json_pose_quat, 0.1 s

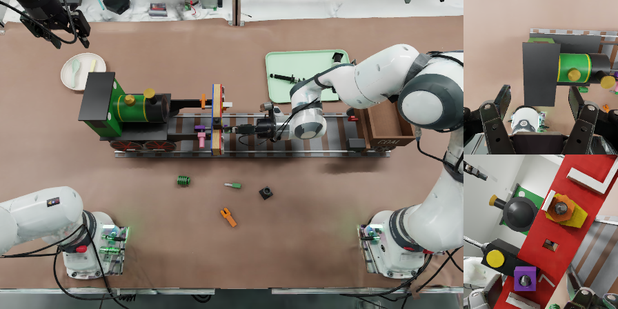R 342 52 139, -2 100 -1, 47 0 -88, 76. L 444 451 457, 0 0 -100, 3 -100 0, 70. Camera -92 21 1039, 35 1 -94, 0 -100 -1
{"right": {"position": [0.342, 0.052, 0.139], "rotation": [0.685, -0.687, -0.179, -0.161], "gripper": 0.076}, "left": {"position": [0.444, 0.451, 0.457], "rotation": [0.001, -1.000, -0.014, 0.002], "gripper": 0.070}}

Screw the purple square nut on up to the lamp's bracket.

{"right": {"position": [0.343, 0.041, 0.150], "rotation": [0.682, -0.682, -0.184, -0.186]}, "left": {"position": [0.443, 0.451, 0.457]}}
